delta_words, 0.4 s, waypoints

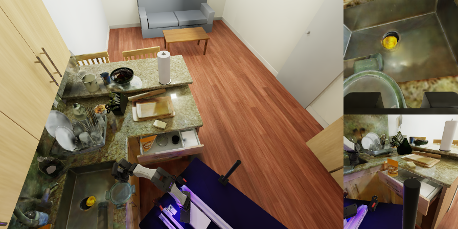R -381 1260 356, -72 66 -23, -11 22 97, 15. Camera 1426, 0 78 62, 100 0 0

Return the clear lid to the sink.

R left 9 up 16 away 3 tipleft 3 close 15
